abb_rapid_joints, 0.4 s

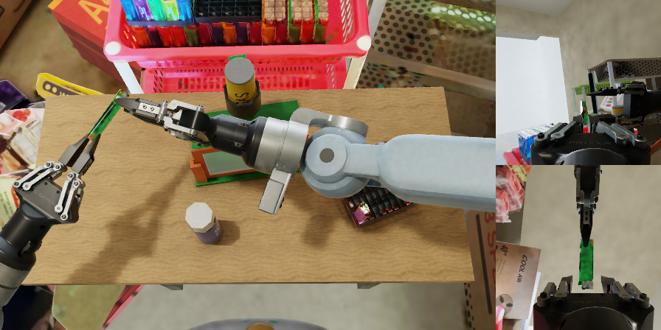R joints -149 -49 96 113 -23 -6 28, 431 159 791, 27 96 8, -23 -2 97, 43. L joints -77 52 122 -132 -43 -10 25, 390 206 782, 81 -57 15, -55 -82 -14, 9. Camera 136 -29 1364, 34 4 -94, -1 -100 -4
T_ROB_R: MoveAbsJ [-149.1,-48.8,95.6,113.0,-23.2,-6.4,28.4], vmax, fine, tool0;
T_ROB_R: g_MoveTo 43.2;
T_ROB_L: MoveAbsJ [-76.7,51.7,122.4,-132.2,-42.6,-10.1,25.4], vmax, fine, tool0;
T_ROB_L: g_MoveTo 9.1;

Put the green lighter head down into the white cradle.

T_ROB_R: MoveAbsJ [-143.4,-40.1,92.5,116.8,-30.1,-2.4,25.7], vmax, fine, tool0;
T_ROB_R: g_MoveTo 43.9;
T_ROB_L: MoveAbsJ [-74.4,45.7,116.1,-132.3,-44.5,-3.5,28.6], vmax, fine, tool0;
T_ROB_L: g_MoveTo 0.0;
